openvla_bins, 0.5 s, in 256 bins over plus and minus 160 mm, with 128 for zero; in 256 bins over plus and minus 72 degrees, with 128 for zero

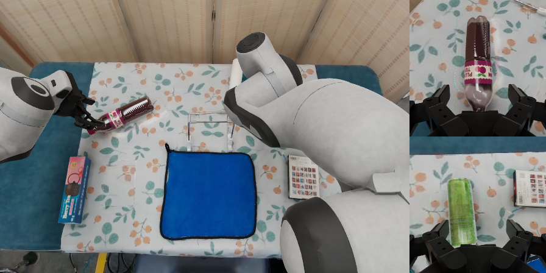R 243 -72 836, 43 43 79, -7 89 -44, 85. L -355 -78 844, 42 14 90, 49 80 -35, 85. Camera 853, -1 -39 -92

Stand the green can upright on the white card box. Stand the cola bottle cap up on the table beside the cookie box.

126 126 130 128 129 125 254 128 128 128 128 128 128 254
